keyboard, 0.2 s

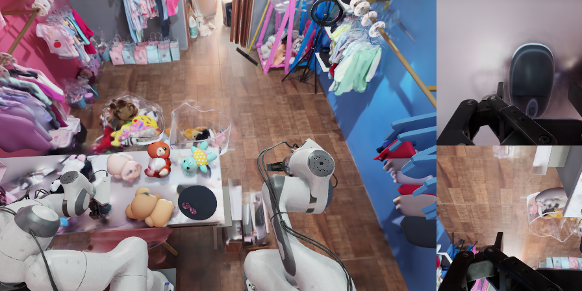R 249 859 498, -3 88 48, -100 0 -7, 88. L -603 1251 475, -1 100 -1, 20 -1 -98, 77. Camera 1270, 0 82 57, 100 0 0

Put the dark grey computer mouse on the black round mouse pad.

L> x1
